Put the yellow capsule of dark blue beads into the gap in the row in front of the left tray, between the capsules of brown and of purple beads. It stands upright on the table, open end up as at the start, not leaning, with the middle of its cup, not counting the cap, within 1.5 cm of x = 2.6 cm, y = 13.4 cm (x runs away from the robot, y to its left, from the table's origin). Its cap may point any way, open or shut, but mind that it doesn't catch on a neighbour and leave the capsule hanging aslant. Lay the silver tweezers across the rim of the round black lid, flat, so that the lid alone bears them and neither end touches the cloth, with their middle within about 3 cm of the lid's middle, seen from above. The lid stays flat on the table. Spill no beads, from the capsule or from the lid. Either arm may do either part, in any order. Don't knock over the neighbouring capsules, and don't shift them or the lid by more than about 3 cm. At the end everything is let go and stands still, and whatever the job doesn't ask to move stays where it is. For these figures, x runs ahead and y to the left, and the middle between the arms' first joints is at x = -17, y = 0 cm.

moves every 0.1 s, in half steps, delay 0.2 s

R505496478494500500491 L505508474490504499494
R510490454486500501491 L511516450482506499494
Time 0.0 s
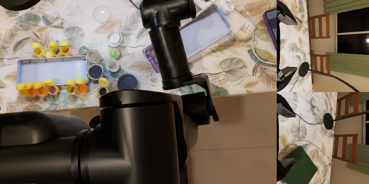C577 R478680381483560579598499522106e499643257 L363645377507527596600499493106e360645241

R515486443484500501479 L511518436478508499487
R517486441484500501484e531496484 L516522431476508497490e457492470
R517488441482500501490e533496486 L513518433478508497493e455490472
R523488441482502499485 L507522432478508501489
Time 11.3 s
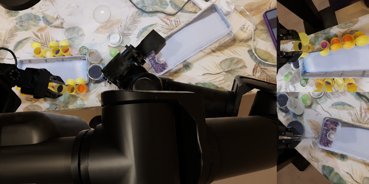C577 R462690286500600499571499429006e538624252 L399680282520598499508499600031e321618259

R480504505 L492504492496476500490
R484506503 L493512484494480500490
R484508501 L490512492496478500490
R484508501 L490510492496480500490
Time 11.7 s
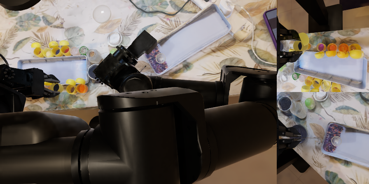C577 R458691287500600500571500430006e536625257 L397680282520598503492499600031e323625249

R488506503 L492510492498482500490
R490510501e493498524 L492510496498482500490
R490512501e495496528 L492512496496482498490
R492510504 L492512498498482498490
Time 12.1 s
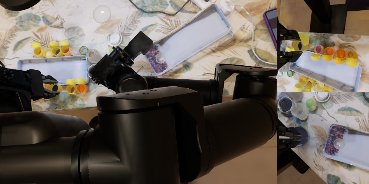C577 R455693287500600499571499429006e534627260 L395682282520598505477500597031e327630239

R496504504 L494506498500490500490
L498504494
hold
hold
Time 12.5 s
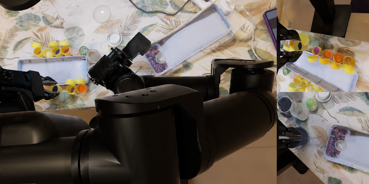C577 R455694287500600500571500430006e533626262 L395683282520598506471500596031e329632235

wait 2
R500506500 L500520502
R500512500 L500534502
R500510498 L500526498
R498510498e501492518 L500522498
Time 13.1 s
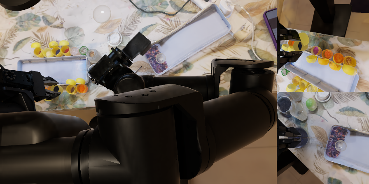C577 R455695288500600500571500429006e533626263 L395687282520598506471500596031e330633232

R498510498e501490522 L500522500
R502506504 L498522500
R502504502 L498518500e513506475
R502506500 L500516500e513506477
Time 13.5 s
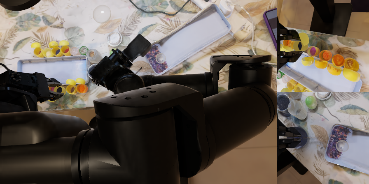C577 R454697287500600500571500430006e532626265 L395691282520598506471500596031e332633228

R500504500e501492518 L500512496
R500504498e501490522 L500510498
R500502504 L500512500
R500502502 L500514500
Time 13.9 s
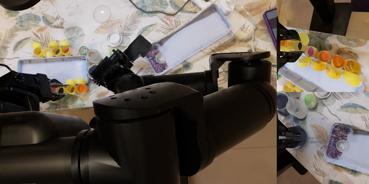C577 R454698287500600500571500430006e532625266 L395694282520598506471500596031e333634225

L500508500
hold
hold
hold
